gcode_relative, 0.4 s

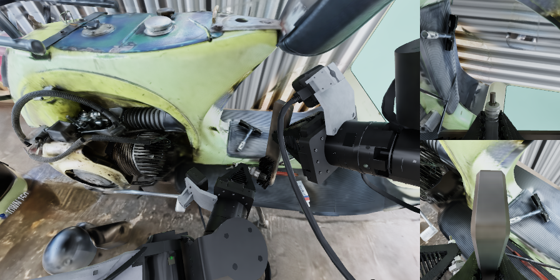R 256 -103 326, 64 46 -61, 60 -80 1, 11. L 241 -49 231, 93 -34 -16, 17 0 98, 11. Camera 70 16 553, 61 1 -79, 1 -100 0

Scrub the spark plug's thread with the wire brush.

T1 G91 G1 X0.0 Y-0.1 Z-3.3 A-0.4 B0.3 C0.2 S0.0
T2 G91 G1 X0.1 Y-0.2 Z0.9 A-0.1 B-0.1 C0.2 S0.0
